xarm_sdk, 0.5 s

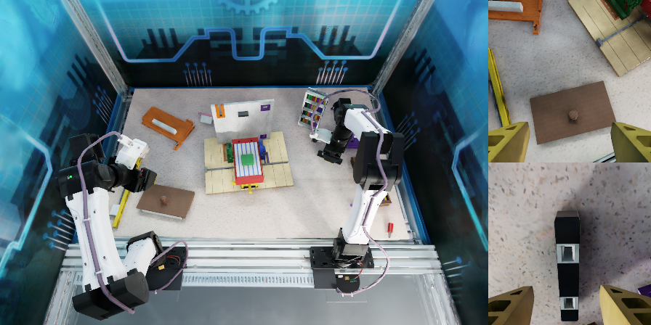R 380 -326 41, -1 0 -100, 89 -46 -1, 43. L 200 305 251, 51 -24 -82, -42 -91 0, 56. Camera -152 -7 942, 48 2 -88, 0 -100 -2
right.set_servo_cartesian([380.5, -326.1, 40.5, -179.6, 0.5, 62.9])
right.set_gripper_position(395)
left.set_servo_cartesian([199.9, 304.8, 250.9, -180.0, -34.6, -25.2])
left.set_gripper_position(515)

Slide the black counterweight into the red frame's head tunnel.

right.set_servo_cartesian([382.0, -326.1, 18.5, -180.5, 0.0, 62.9])
right.set_gripper_position(390)
left.set_servo_cartesian([199.9, 304.9, 250.9, -179.9, -34.5, -25.2])
left.set_gripper_position(524)
